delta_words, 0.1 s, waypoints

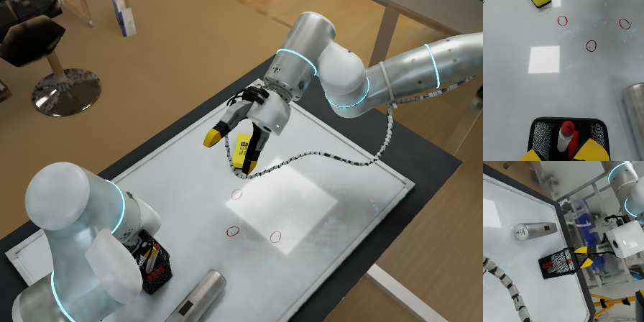R -39 819 623, -50 44 -75, -54 -83 -13, 134. L -207 889 442, 19 92 34, 69 12 -71, 24. Camera 1018, 0 79 61, 100 0 0

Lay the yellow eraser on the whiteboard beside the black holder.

R right 0 tipaway 0 open 1 L up 21 away 1 tipaway 1 ccw 1 close 1
